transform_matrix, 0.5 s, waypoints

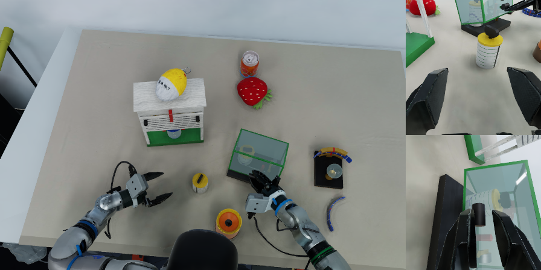R 316 -117 81, 74 58 -34, 49 -12 86, 22. L 276 140 73, 49 -84 -25, -86 -51 1, 63. Camera -34 12 1058, 44 3 -90, 7 -100 1
right matrix: -0.460 0.488 0.741 0.316 0.806 -0.119 0.579 -0.117 0.371 0.864 -0.339 0.081; gripper: 0.022
left matrix: 0.136 -0.861 0.489 0.276 -0.211 -0.508 -0.835 0.140 0.968 0.011 -0.251 0.073; gripper: 0.063

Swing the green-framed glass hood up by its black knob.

right matrix: -0.164 0.717 0.677 0.377 0.881 -0.201 0.427 -0.137 0.443 0.667 -0.599 0.131
left matrix: 0.137 -0.860 0.492 0.277 -0.211 -0.510 -0.834 0.141 0.968 0.010 -0.251 0.073; gripper: 0.062
